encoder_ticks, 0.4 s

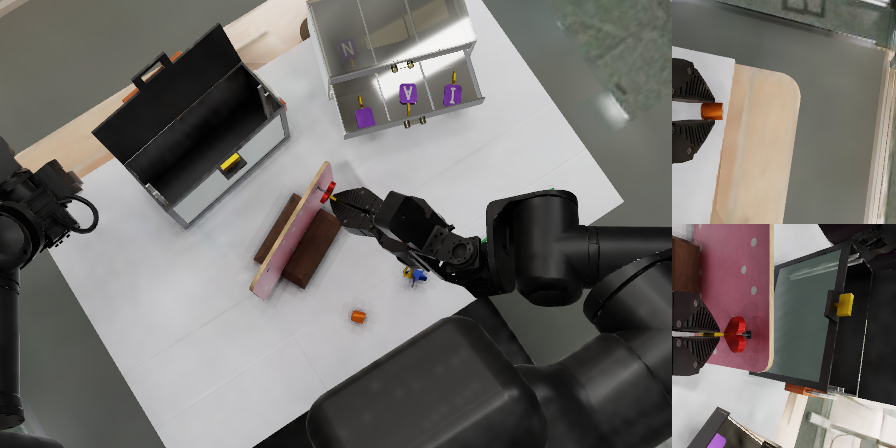R joints 17 -51 36 -132 -41 25 -30, 332 -109 110, 68 34 -65, 45 -89 0, 4. L joints -59 33 -68 -57 110 45 47, 580 232 58, 26 4 -97, 16 -99 0, 16. Camera 145 22 1338, 14 -9 -99, -54 -84 0
2244,1473,2457,551,1581,2335,1711,4,1379,2420,1269,1401,3304,2560,2577,16

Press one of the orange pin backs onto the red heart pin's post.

2228,1485,2459,557,1576,2348,1713,0,1379,2420,1269,1401,3304,2560,2577,0
